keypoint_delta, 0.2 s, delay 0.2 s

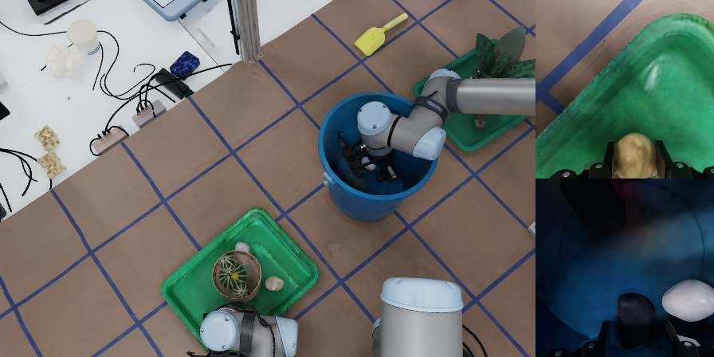R 261 1416 596, 23 97 -1, -39 10 91, 48. L -143 1422 202, 1 98 22, -100 0 6, 38. Camera 1454, -4 93 38, 100 4 0

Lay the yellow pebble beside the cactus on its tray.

R501508500498500505502499497 L500506500538499498462499502
